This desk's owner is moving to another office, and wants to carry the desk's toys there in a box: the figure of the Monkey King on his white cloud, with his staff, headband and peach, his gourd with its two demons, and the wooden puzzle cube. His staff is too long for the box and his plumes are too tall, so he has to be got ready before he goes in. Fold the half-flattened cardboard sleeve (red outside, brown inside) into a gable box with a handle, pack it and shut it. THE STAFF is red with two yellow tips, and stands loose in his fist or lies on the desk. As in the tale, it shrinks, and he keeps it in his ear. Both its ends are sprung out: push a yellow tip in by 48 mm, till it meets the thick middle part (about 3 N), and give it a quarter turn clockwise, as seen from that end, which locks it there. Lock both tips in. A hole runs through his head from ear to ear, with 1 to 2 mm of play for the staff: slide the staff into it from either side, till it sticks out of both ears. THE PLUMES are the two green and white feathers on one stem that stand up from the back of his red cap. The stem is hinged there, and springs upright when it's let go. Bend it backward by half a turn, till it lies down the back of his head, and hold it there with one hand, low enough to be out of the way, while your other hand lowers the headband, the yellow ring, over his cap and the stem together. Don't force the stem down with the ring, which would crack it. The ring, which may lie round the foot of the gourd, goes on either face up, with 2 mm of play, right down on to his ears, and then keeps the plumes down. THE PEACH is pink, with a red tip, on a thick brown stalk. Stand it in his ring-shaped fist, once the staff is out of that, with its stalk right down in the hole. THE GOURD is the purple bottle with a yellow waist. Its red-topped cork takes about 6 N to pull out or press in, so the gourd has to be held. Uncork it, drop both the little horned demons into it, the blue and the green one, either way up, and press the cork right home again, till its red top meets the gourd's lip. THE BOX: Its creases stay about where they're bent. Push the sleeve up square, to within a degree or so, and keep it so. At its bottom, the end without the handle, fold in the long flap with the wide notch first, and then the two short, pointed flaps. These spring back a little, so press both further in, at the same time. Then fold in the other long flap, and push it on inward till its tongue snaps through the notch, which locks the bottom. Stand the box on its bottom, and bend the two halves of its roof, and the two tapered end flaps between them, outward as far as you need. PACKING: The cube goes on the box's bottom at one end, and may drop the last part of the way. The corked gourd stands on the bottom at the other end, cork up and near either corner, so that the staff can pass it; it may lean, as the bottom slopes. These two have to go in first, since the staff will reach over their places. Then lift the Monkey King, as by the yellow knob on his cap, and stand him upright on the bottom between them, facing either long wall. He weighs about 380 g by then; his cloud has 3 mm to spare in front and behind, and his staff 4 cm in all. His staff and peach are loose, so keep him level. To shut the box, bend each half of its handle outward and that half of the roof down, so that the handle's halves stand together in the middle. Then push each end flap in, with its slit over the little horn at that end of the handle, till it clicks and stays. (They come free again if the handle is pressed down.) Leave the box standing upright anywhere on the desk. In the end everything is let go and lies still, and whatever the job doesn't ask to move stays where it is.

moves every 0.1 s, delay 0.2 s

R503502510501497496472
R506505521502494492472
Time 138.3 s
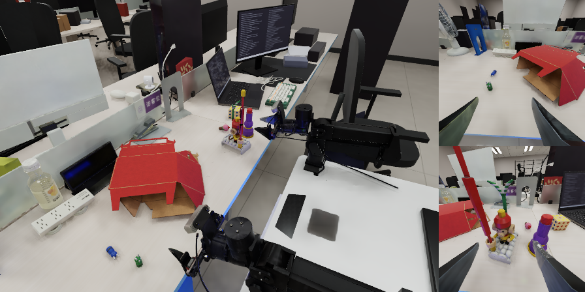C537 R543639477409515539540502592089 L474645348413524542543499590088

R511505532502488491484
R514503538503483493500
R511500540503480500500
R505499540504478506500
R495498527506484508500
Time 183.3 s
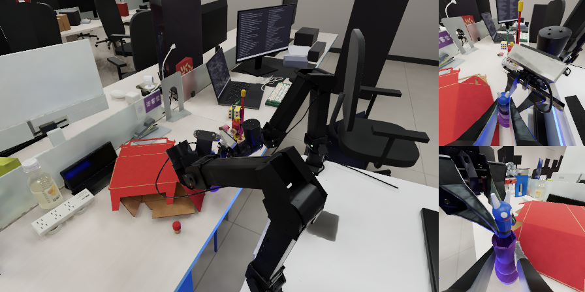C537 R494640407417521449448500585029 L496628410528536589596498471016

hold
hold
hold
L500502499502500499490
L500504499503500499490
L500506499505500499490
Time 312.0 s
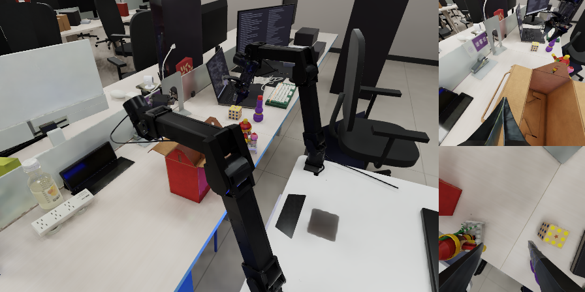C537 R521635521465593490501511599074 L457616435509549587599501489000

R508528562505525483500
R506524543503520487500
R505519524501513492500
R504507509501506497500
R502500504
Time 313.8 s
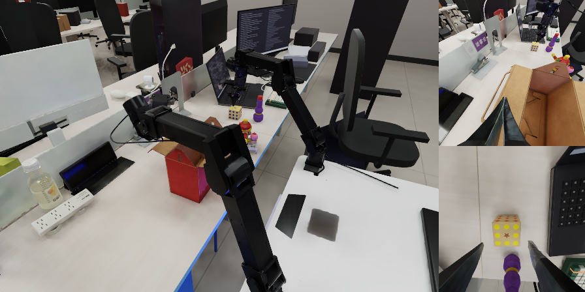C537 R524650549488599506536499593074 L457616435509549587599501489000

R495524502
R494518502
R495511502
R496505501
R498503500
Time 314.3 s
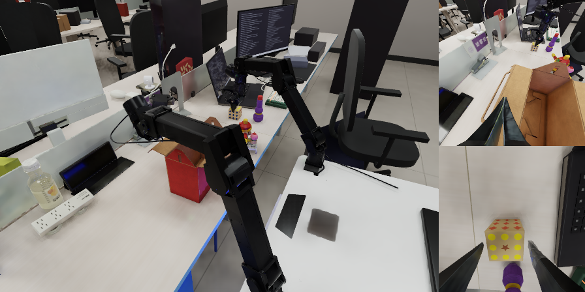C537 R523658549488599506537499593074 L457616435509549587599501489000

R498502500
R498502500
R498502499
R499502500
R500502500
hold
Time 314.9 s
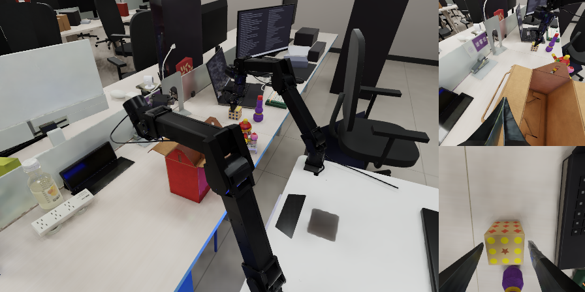C537 R522659549487599506537499593074 L457616435509549587599501489000

R500501500499501500460
R500501500499501500460
R500501499499500500460
R501501499500500500460
R501501499500500500460
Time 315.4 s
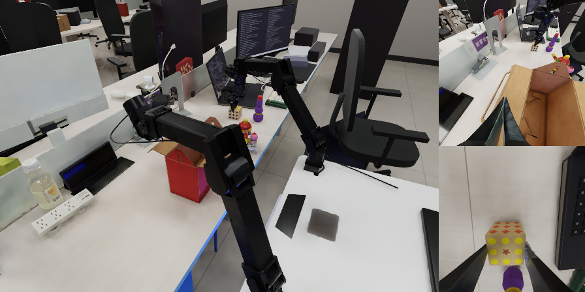C537 R522659549487599506538499593056 L457616435509549587599501489000

R500501499500500500460
hold
hold
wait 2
R500494500
R500487500
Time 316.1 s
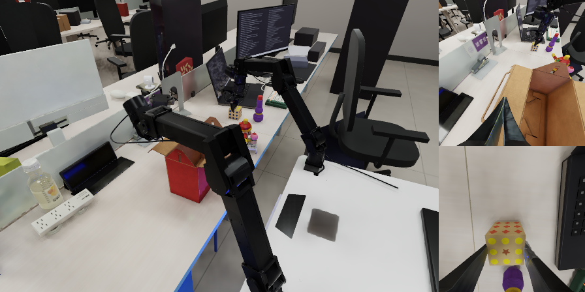C537 R522659549487599507538499593056 L457616435509549587599501489000

R497471500501500501490
R493458501504500504490
R482446492509491507490
R472439482513482509490
R465435467515476510490
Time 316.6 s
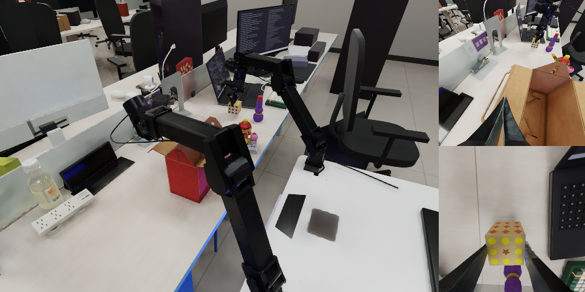C537 R521649549485599508537498593056 L457616435509549587599501489000

R466438458513474509490
R470448451510475506490
R473454446507476504490
R475456441507477505490
R476458439508478506490
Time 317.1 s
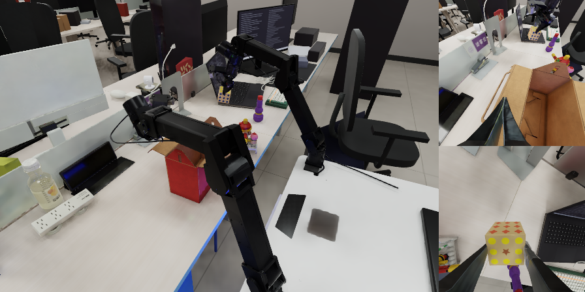C537 R506625532470594516504484599056 L457616435509549587599501489000

R477460438508480507490
R478464438507480506490
R481468437506481506490
R482470435506480507490
R483472433506480508490
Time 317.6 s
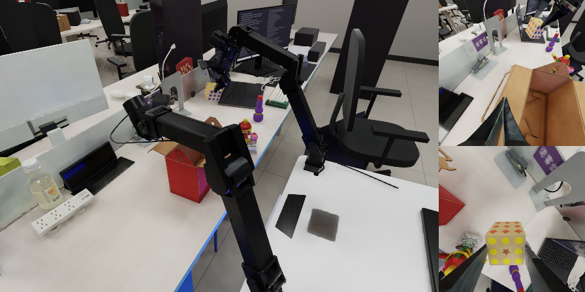C537 R495609502459590512472475593056 L457616435509549587599501489000

R483475433506479507490
R485480432506478507490
R487484431506477507490
R491493435506476505490
R493496439506476505490
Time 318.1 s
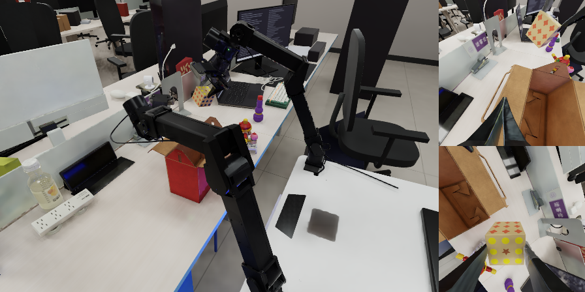C537 R487601468450587502444466576056 L457616435509549587599501489000

R501508451506478497490
R506517460506479491490
R510521477505487489490
R511521487503494490490
R505508496501499496490
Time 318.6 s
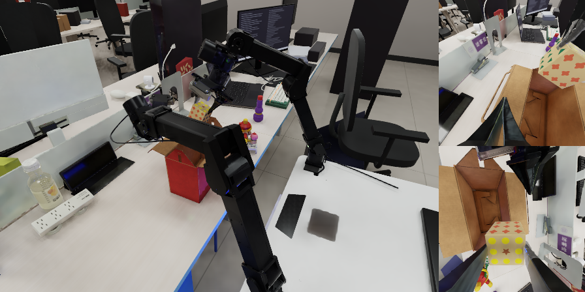C537 R487606443457590492419467549056 L457616435509549587599501489000

hold
R499496500
R498496500
R498496500
R498496500
R499498500
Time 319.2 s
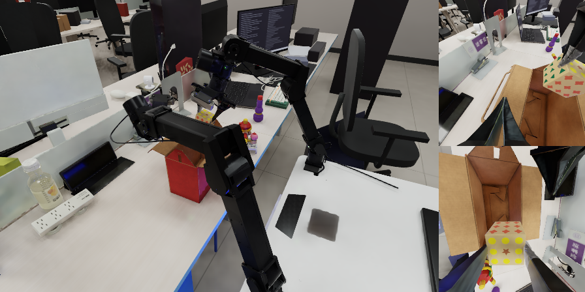C537 R490610441465593492416472546056 L457616435509549587599501489000

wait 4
R500503501500500499490
R500507501500499498490
R500513503500499496490
R500518505500499494490
R500529503501499490490
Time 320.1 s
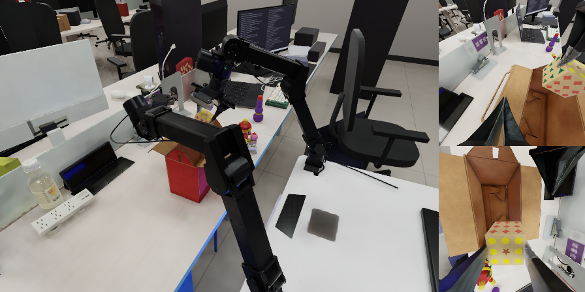C537 R489611441465593492416472546056 L457616435509549587599501489000

R501540500501499486490
R502545500501499485490
R503545500501500486490
R503541501501500488490
R502538502500500488490
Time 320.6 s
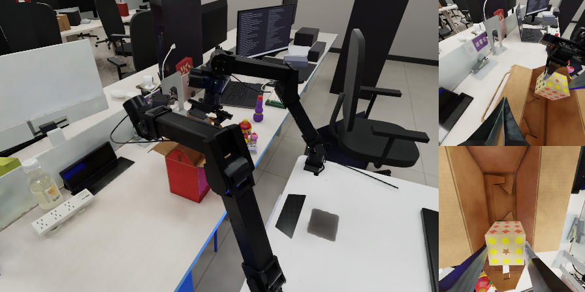C537 R489626442481598494412486545056 L457616435509549587599501489000

R503529504500500491490
R504523505500500493490
R504513504500499496490
R503509503
R503506502
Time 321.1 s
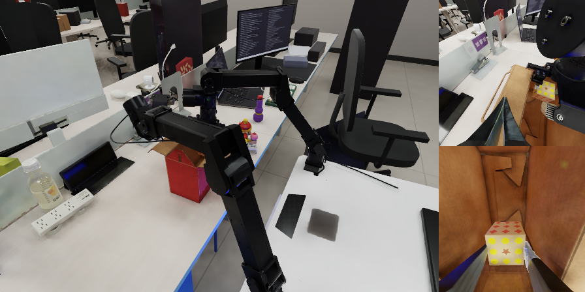C537 R490640444495600495411498546056 L457616435509549587599501489000

R502503501
R502500501
R503500501
R503500501
R503500501
